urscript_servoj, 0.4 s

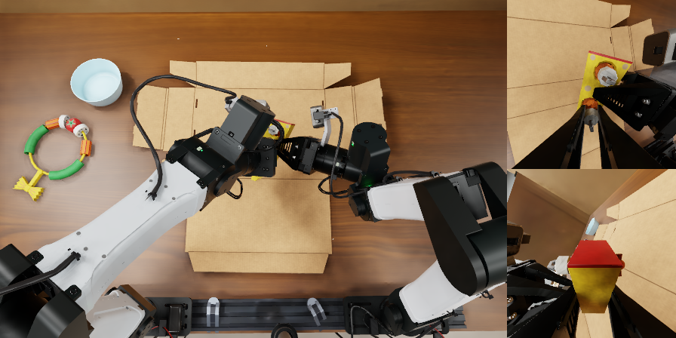R joints 15 106 29 59 -49 45, 329 -21 120, 37 90 -21, 37 -35 -86, 32. L joints -36 89 60 -29 2 -32, 302 9 145, 39 -36 -85, -17 -93 32, 18. Camera 65 30 788, 30 0 -95, -1 -100 0
servoj([0.2661, 1.8559, 0.5086, 1.0212, -0.8618, 0.7927]) # right
rq_move(168) # right
servoj([-0.6289, 1.5495, 1.0482, -0.5084, 0.0409, -0.5534]) # left
rq_move(205) # left

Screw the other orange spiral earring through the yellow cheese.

servoj([0.2744, 1.8157, 0.5011, 0.9990, -0.8277, 0.7882]) # right
rq_move(201) # right
servoj([-0.6378, 1.5428, 1.0474, -0.5143, 0.0269, 0.5534]) # left
rq_move(241) # left
